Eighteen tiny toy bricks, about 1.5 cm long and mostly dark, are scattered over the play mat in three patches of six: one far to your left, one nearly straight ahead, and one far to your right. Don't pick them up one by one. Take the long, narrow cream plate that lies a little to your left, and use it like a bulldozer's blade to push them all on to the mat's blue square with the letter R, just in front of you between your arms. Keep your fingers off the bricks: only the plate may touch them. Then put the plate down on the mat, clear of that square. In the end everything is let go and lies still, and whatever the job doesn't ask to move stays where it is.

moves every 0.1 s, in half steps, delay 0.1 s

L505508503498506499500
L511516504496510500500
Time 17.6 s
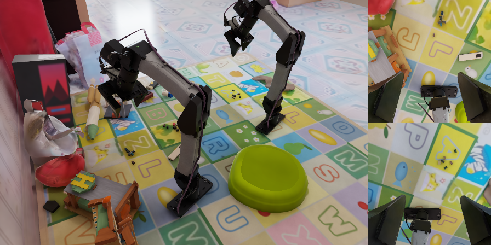C538 R565645581466589531566500575087 L444643450464588532567501574087

L524538510491522499500
L536552514487534499500
L547556516485544503494
L545552517487548506494
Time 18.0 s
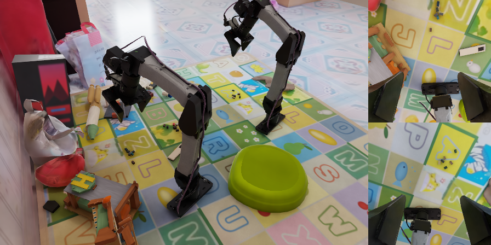C538 R565645581466589531566500575087 L450653453473592529576502565085

L545554517487550506494
L544556516484552507500
L541560517484552507500
L542562515484552507500
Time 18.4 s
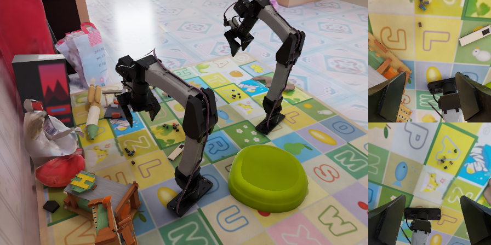C538 R565645581466589531566500575087 L458664456482594527590505543080

L540560514485550505494
L540558514485550505494
L539560516485550505494
L542562515485550505500
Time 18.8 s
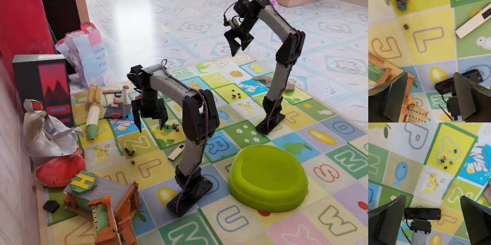C538 R565645581466589531566500575087 L466676459490597522598506518074

L541562513485550505500
L540562514484550504500
L540564514485550503494
L540568514483550502494
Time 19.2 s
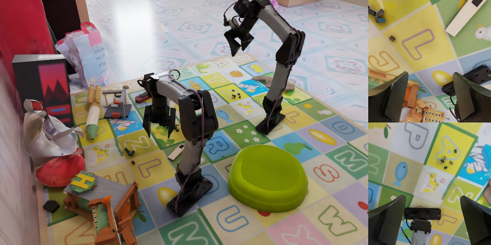C538 R565645581466589531566500575087 L474686462495598517599507492070

L540576514479550500494
L540576514478550501500
L539572513479548500500
L534564508483544502500
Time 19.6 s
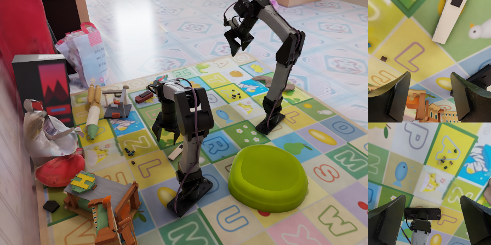C538 R565645581466589531566500575087 L481698466499600509594504467065

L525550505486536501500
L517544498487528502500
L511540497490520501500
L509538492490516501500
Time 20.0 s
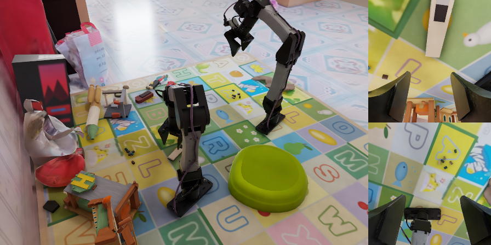C538 R565645581466589531566500575087 L485705468500600505589502454065

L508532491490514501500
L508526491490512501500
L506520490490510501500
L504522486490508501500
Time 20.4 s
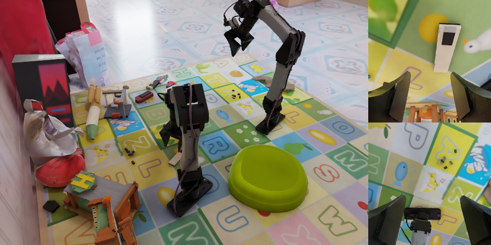C538 R565645581466589531566500575087 L486709469500600504587502450065

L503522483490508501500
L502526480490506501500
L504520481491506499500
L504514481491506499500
